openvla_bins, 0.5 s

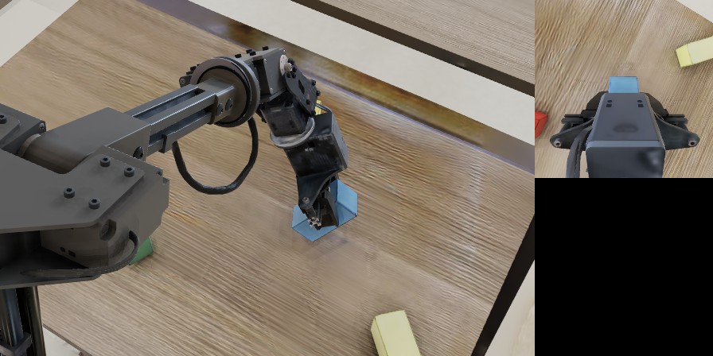R 56 23 628, 37 67 64, -9 71 -69, 29. Camera 585, 0 -58 -81

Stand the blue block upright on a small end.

125 129 128 124 196 107 79
